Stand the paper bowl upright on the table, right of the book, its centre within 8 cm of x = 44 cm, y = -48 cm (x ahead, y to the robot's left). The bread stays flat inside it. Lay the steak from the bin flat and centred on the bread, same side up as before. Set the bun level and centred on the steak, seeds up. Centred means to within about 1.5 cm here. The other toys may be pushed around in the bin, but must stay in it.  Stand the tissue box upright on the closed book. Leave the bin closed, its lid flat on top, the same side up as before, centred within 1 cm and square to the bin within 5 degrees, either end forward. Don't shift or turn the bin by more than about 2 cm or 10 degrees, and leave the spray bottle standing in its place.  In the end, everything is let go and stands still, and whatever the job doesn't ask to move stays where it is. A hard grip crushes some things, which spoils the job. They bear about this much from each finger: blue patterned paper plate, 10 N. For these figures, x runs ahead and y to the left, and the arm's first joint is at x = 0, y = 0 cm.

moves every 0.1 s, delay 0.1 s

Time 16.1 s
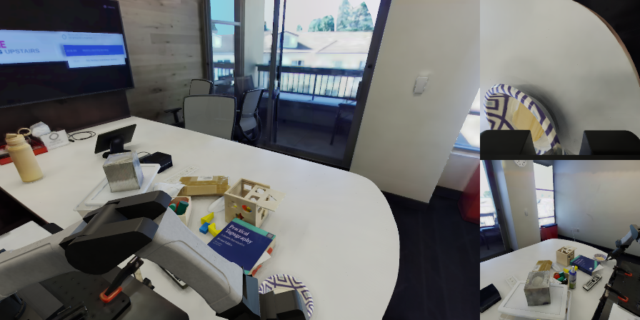C527 R516660340537586535434550444012

R500500500500499500529
R500500501500499500518
R498501501
R498501501
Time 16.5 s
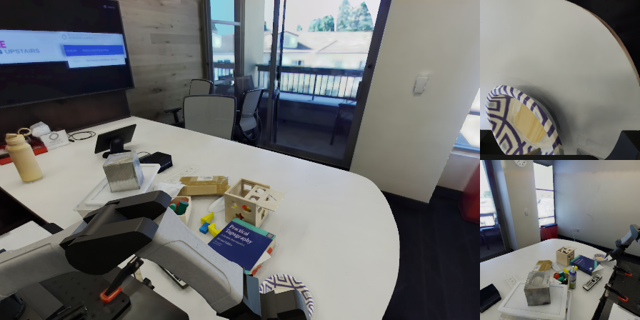C527 R517660339537586534435551444041

R498501501
R498501501
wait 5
R500495500
R500490501501500499500
R502478501501500496500
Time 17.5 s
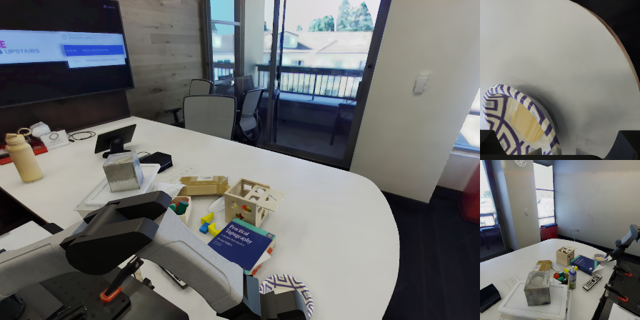C527 R516660339536587534434550444040

R503465502501499494500
R494453511500495492500
R490439520500490488500
R482432531500484485500
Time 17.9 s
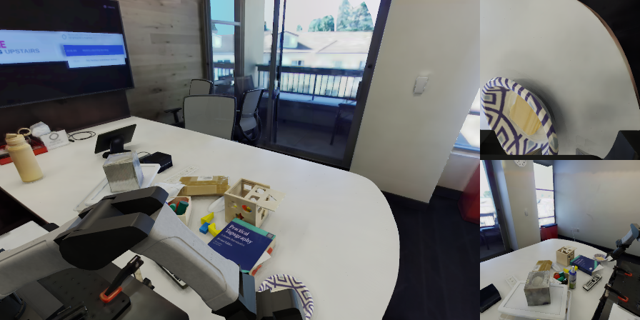C527 R513657340536587535435550442040

R473433544500479484500
R463438551500475485500
R458444552500474486500
R457446549500474486500
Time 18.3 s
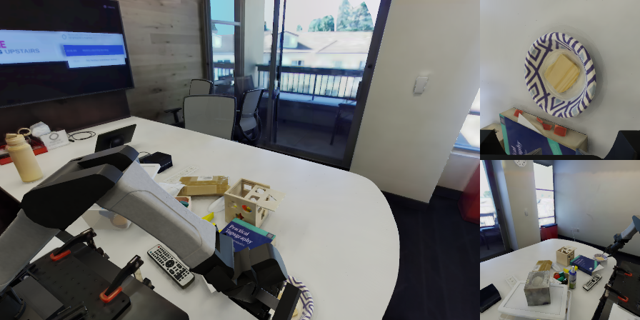C527 R505641352539582541455556431040

R458446547500474486500
R463451541500477486500
R465457535501480487500
R465465530501482489500
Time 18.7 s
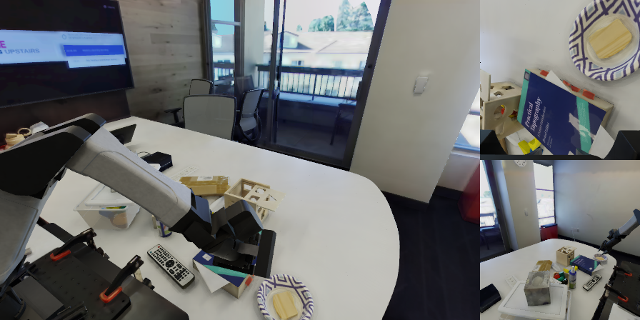C527 R492627366537578551481560422040

R474475519501488492500
R473478520501488492500
R468478522501486491500
R462476526500484490500
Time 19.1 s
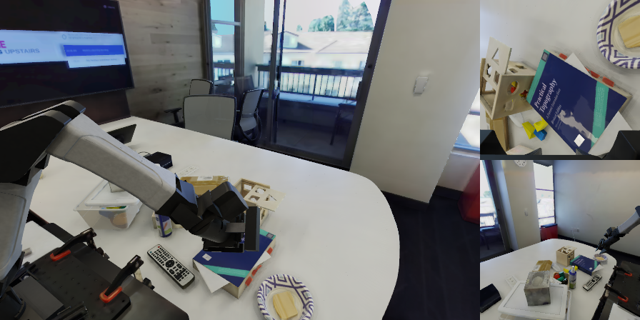C527 R484623372534576555495560420040

R459475528501483489500
R459477527501483488500
R459480525501484489500
R458482524501484489500
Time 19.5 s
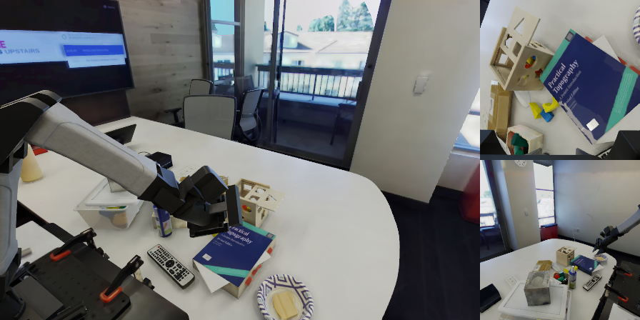C527 R472618381531574560514559420040

R458483524501484489500
R458483523501484489500
R459484523501484489500
R459484522500485489500
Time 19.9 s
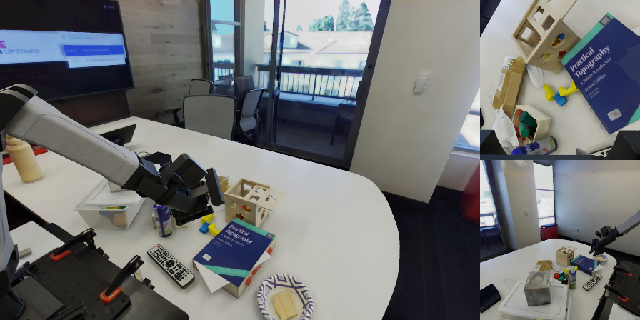C527 R460615389526571566534557425040

R459485521500485489500
R460486520500486489500
R462486519500486489500
R462487518500486489500
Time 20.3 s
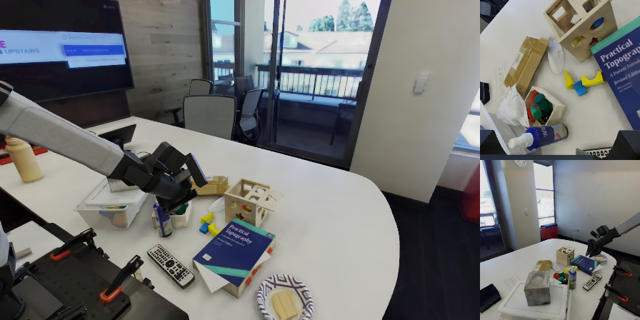C527 R446612398520569570551554433040

R462487518500486488500
R461488518500487488500
R462488518500487488500
R463488518500487489500
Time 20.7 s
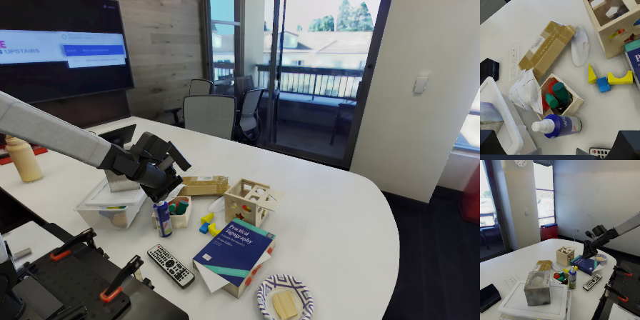C527 R434610406513568573567548443040

R464488517500487489500
R465486518501487489500
R465483519501487488500
R466480521502487488500
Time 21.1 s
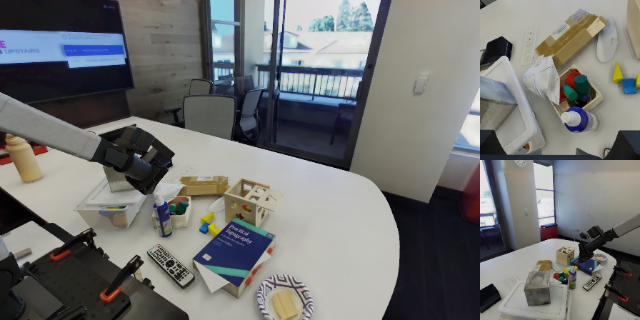C527 R420610412506568573579541455040

R468477524503487487500
R470475526504487487500
R469477525504487488500
R469481524503487488500
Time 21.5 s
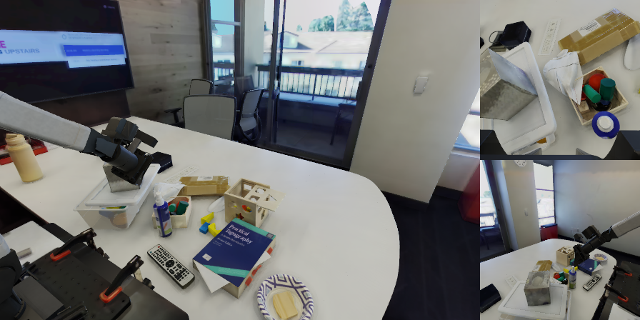C527 R408606420500568574589533470040

R468485524501487489500
R467489524500487489500
R467490524501487489500
R467489524501487489500
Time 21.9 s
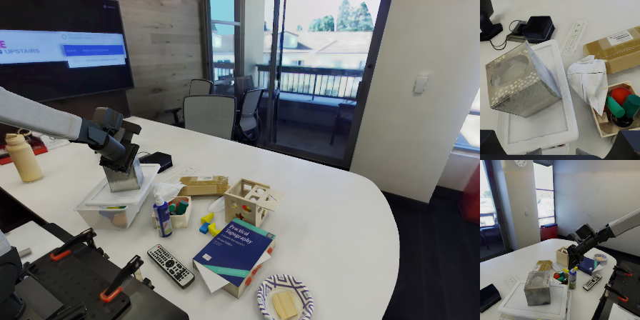C527 R395603428493568573596524486040

R468488523501487489500
R468487524502487490500
R467487524502486490500
R468488523502487490500
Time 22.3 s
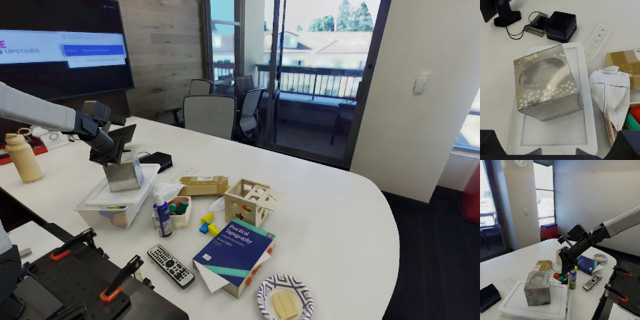C527 R383601435488569571599516502040

R472489521502488491500
R478490517502491492500
R483490514502493493500
R486491511502494494500
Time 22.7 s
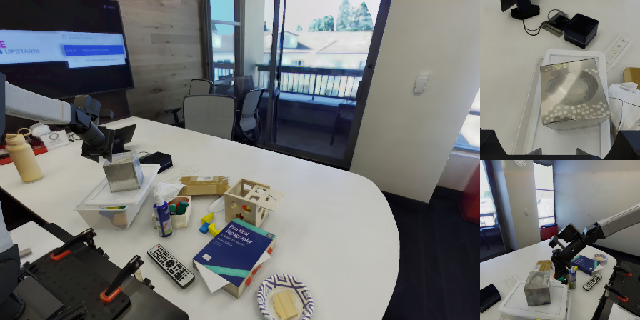C527 R374599441483570569598508516040

R487492510502495495500
R489493508501496496500
R491494507501496496500
R492494506502497497500
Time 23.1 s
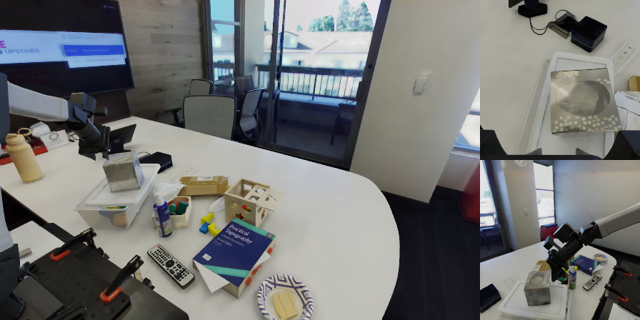C527 R370598444482571568598505521040

R492494506502497497500
R491493506501497497500
R491494506501497497500
R494494504502498498500
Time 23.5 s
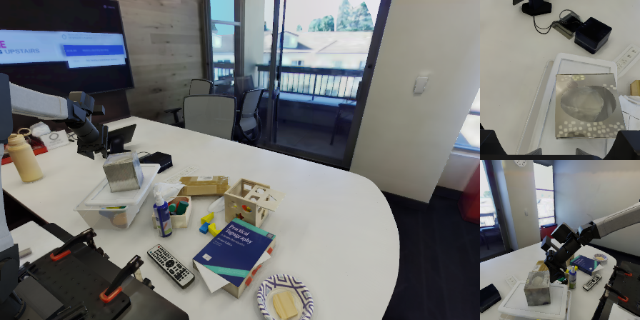C527 R367598446481572567597503525040

R497495502
R498495501
R498495501
R498495501
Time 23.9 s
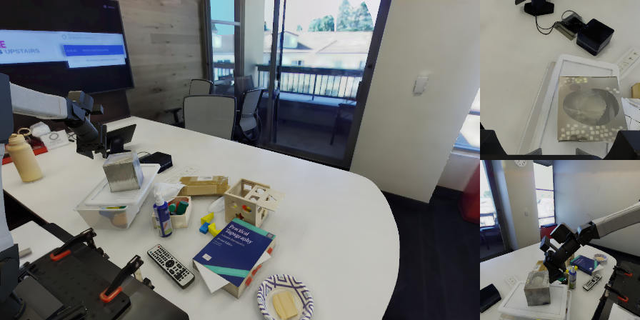C527 R367597446481572567597502526040

R498496501
R499495501
R500495501
R500496501
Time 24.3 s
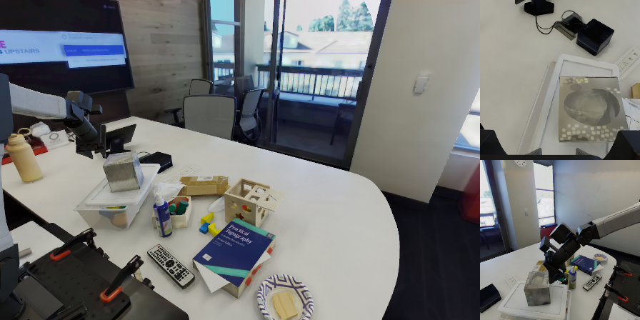C527 R366597446481572567596501526040

R500496501
R500496501
R500496501
R499496501
R500496501
R500497501
R500497500
R500498500
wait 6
R498500505
R497502509
R494507522
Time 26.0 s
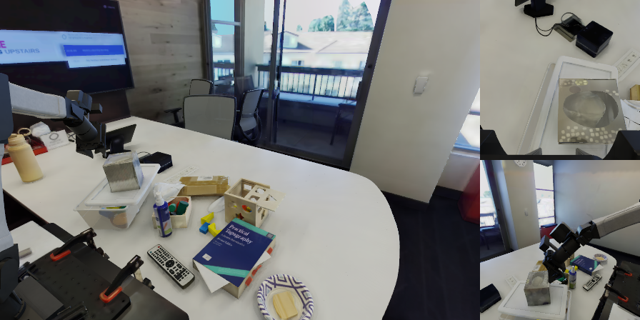C527 R366596447481570568597501526040

R491519532498501500500
R493528523495501500500
R494540518493502499500
R495540518493502500500
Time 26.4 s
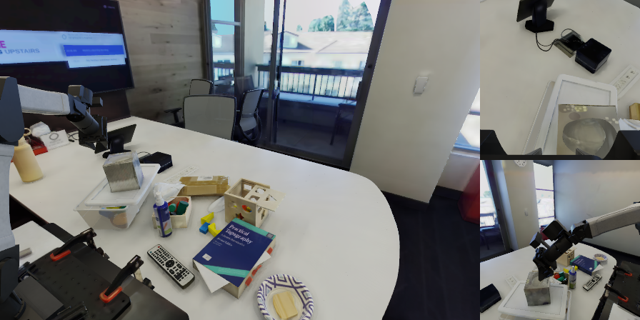C527 R364594457480567572596499527040

R495534518494502500500
R496536511494502500500
R498537505494502500500
R498538504495502500500
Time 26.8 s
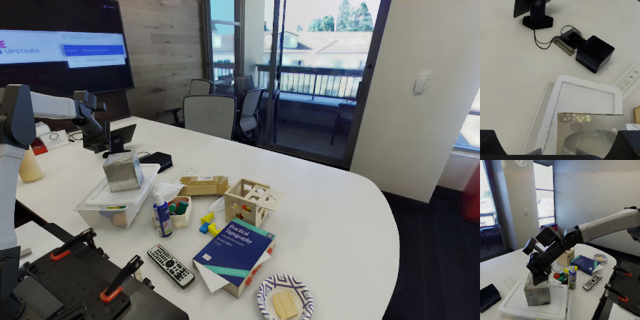C527 R362599462481568571596499527040

R498536503495502501500
R499536501494502501500
R499536498493502501500
R499537498493502500500
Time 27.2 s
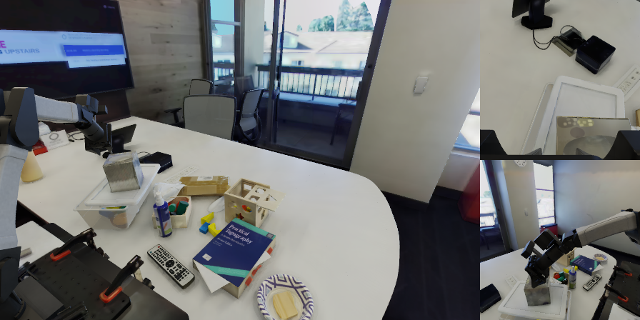C527 R362602464481567572596499526040

R499536498494502500500
R499536498494502500500
R499536496494501501500
R499536494493501501500
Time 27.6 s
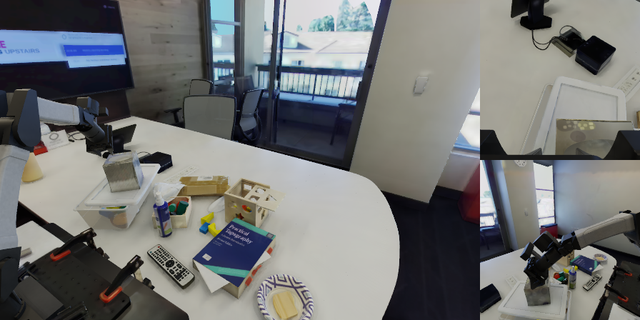C527 R362604466481566573596498526040

R500536492492501500500
R500537490491502500500
R500537490491501500500
R500537490491501500500
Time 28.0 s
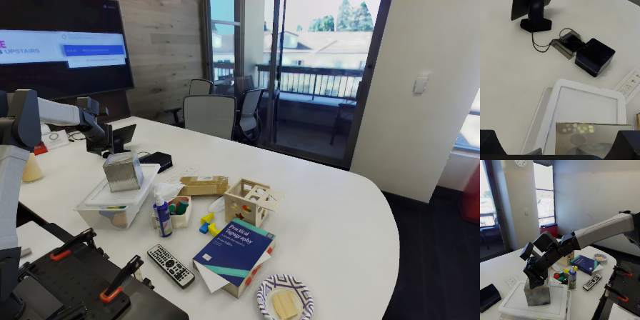C527 R362604466481566573597498526040

R500534491492501500500
R500523493494501500500
R500509496
R500498499
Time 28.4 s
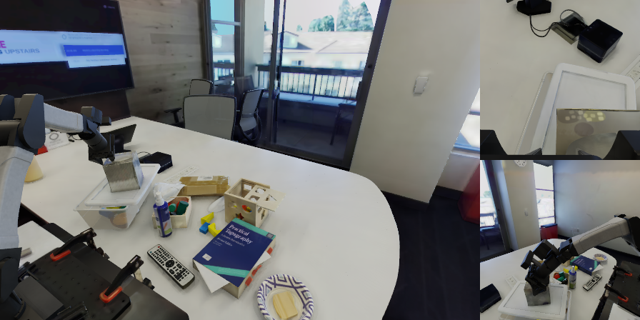C527 R362614464482571568597500525040

R500495501
R500495501
R500495501
R500495501
R500495501
R500495501
R500495501
R500495501
R500495501
R500495501
R500495501
R500495501
R500496501
R500496501
R500495501
R500496501
R500496501501500500460
R500496501501500500460
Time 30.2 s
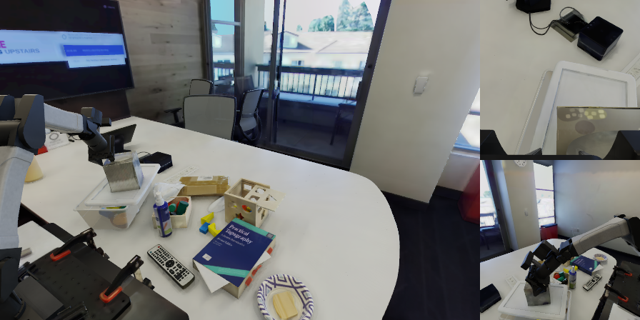C527 R362614464482572567597500525033

R500496501501500500475
R500496501
R499498501
R499498501
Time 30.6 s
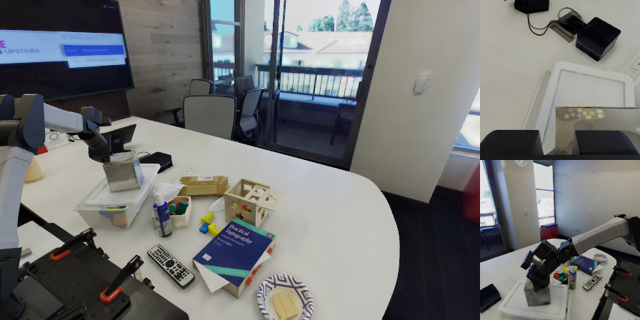C527 R362614464483572568597499524005

R499497501
R499497501
R499497501
R499497501
R499497501
R499497501
R499488501502500501496
R499479501504500501496
R499465502507500502497
R499454502509500502497
R504450502509500502497
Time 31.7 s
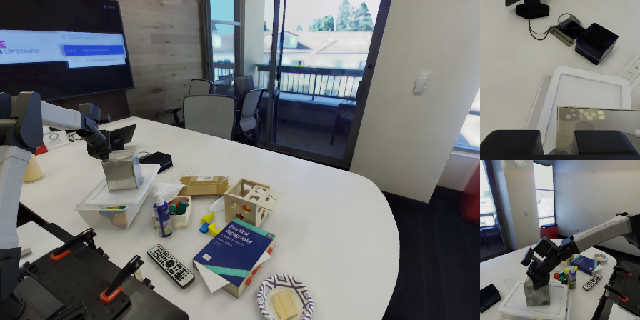C527 R362608464483569570597499524004

R510452502508501501497
R524464502504503501497
R536474503501506500497
R544481503500507500497
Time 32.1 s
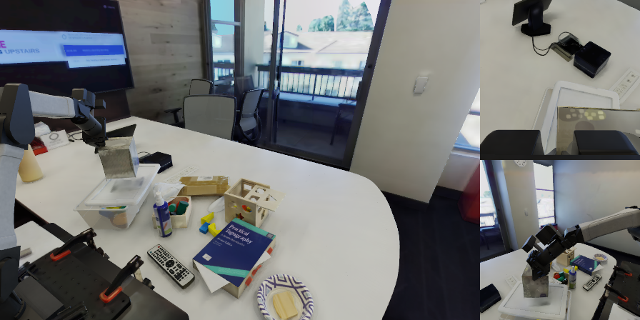C527 R363595463482565574597500524004

R550484504499508499497
R549486504498507499497
R547486505498507500497
R534494506499504500497
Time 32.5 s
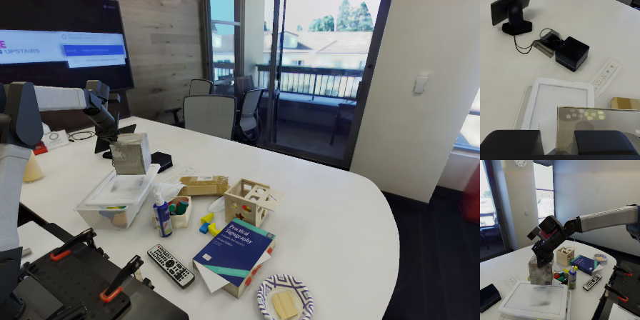C527 R378589463489568572599500514004

R535506504498504499497
R538516500495504499497
R543517498493505499497
R537516502496504499497
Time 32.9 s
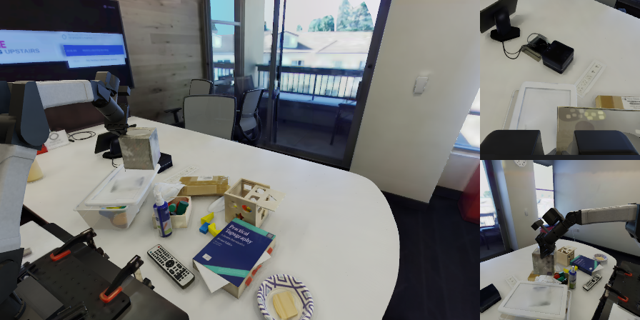C527 R389584462493568573600501508004

R539517501497505499497
R541520497496505499497
R544520495496505499497
R536520496496504499497
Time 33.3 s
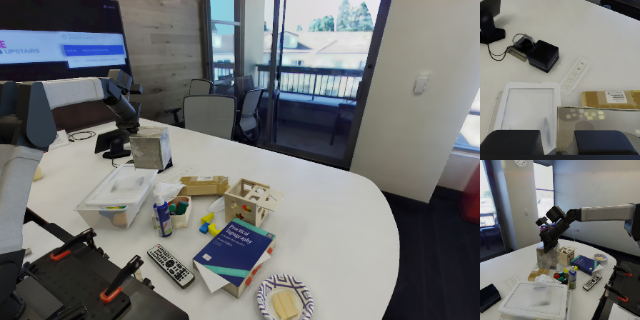C527 R400583461499569573600501501004

R538519494497504499497
R540518492497504500497
R543518490496505500497
R535519491496504500497
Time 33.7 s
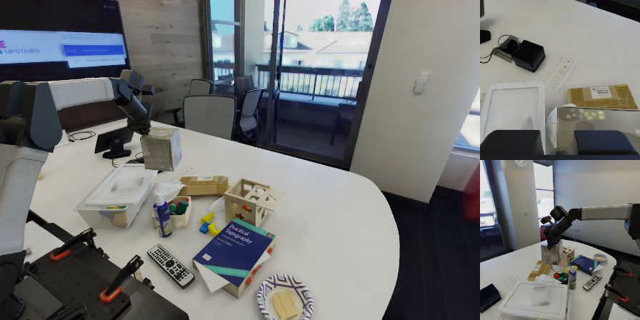C527 R412583459503569572600501495004

R537518490496504499497
R539517489497505500497
R542517487497505500497
R534517489497504500497
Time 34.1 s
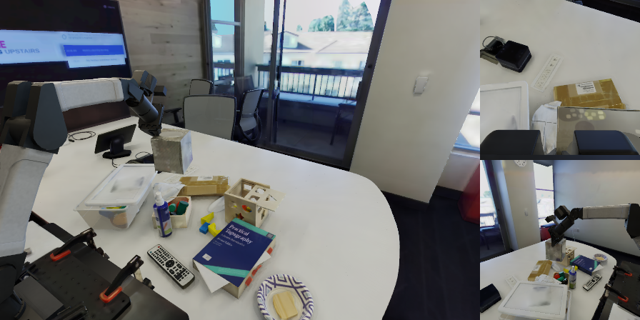C527 R423583456508569572599501488004

R536518485497504500497
R537518483497505500497
R539519480497505500497
R531516483497504500497
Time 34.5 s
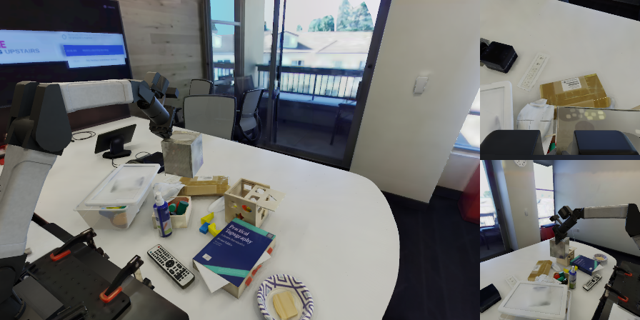C527 R435584452512570571598501481004

R533512481498504499497
R534510478498505499497
R536511475498505500497
R530508479499504499497
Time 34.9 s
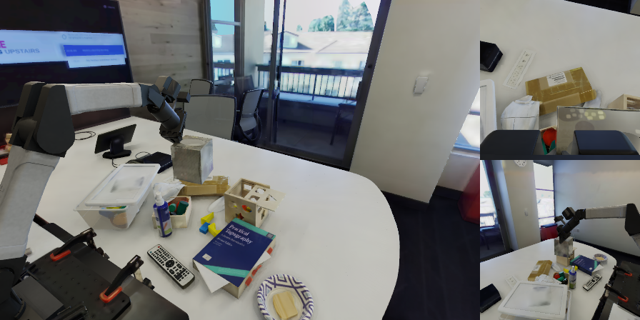C527 R445587447517571568597502475004

R532506478500504499497
R533506476500505499497
R535507474499505499497
R528508479499504499497
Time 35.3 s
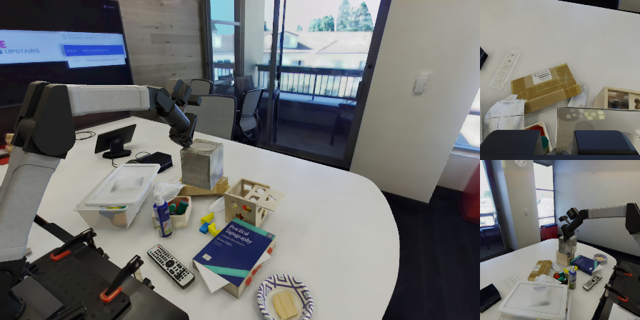C527 R455587441521571567595502468004

R528512477499504499497
R528517474499504500497
R529521471499505500497
R531525468499505500497
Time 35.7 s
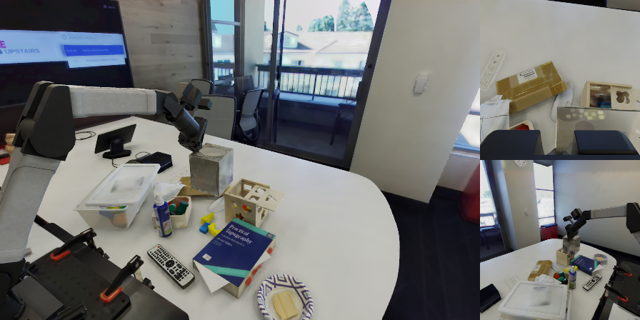C527 R464590434526570566593502462004

R530528466498506500497
R526530465498505500497
R517523475498503500497
R515523475498502500497
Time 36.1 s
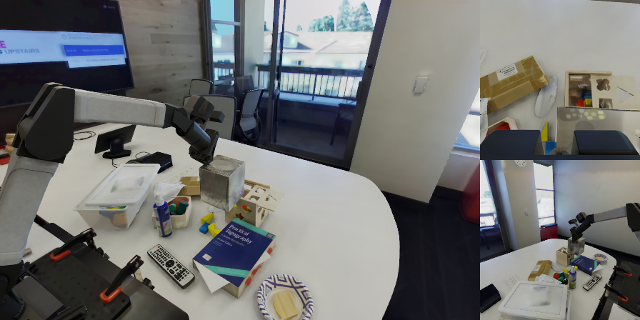C527 R474597425531571564589502455004

R518523474499503499497
R520529470499504500497
R517525472498503500497
R518527471498504500497
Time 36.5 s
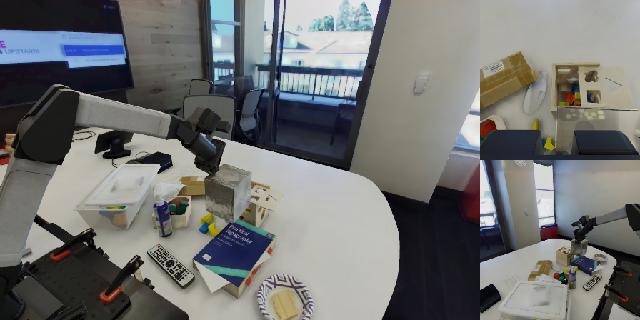C527 R480603418534570562587501451004

R519529473499503500497
R519535470499504501497
R516543471498503501497
R511549475498503501497
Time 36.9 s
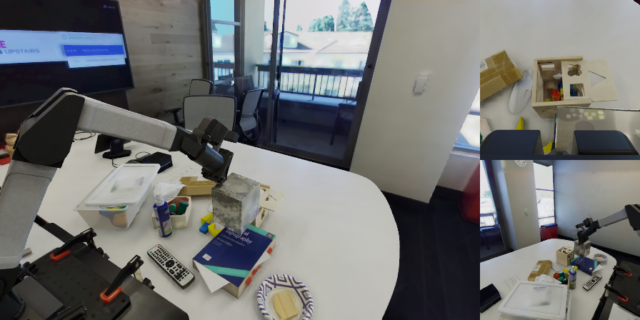C527 R487608412539568562584501446004

R504550482497501502497
R498552487496500504497
R496552490495499504497
R495553491495499505497
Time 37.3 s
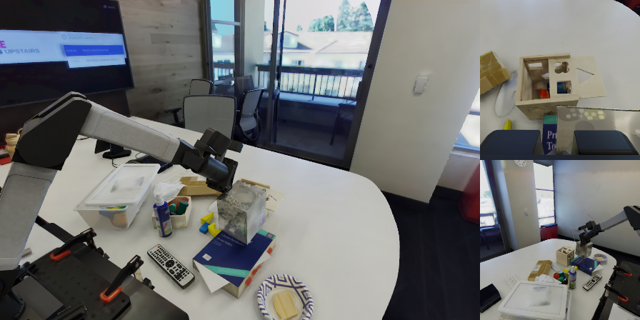C527 R490613408543565562582499443004

R494551490495499505497
R494547490495499505497
R494544490495499505497
R494542490495499505497
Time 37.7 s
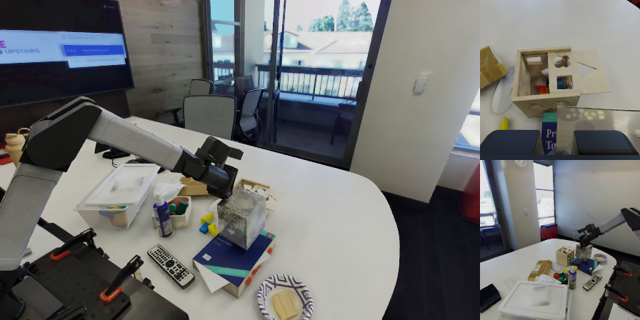C527 R490618408543566562582499443004

R494542490495499506497
R494543490494499506497
R494541491494499506497
R495537491495499505497
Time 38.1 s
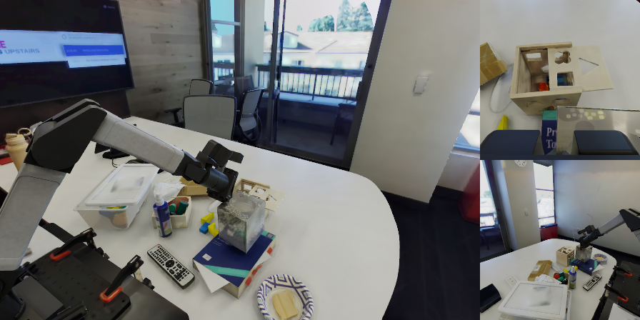C527 R490622408542567561583500444004

R496532491496499504497
R496529491496499504497
R496529492496499504497
R496529492496499504497
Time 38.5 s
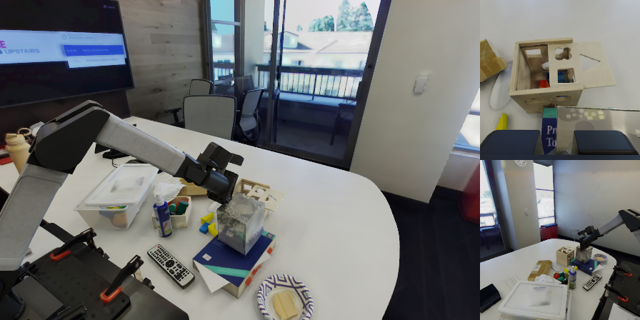C527 R490623408541568561583500444004

R496526492496499503497
R497518493498500502497
R499508495
R501502498
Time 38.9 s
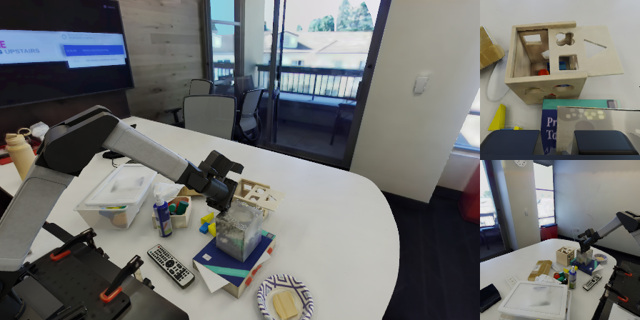C527 R488630406539571559583501445004

R500502498
R499502499
R499502499
R499501499
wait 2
R499501499499500501536
R500501499499500500536
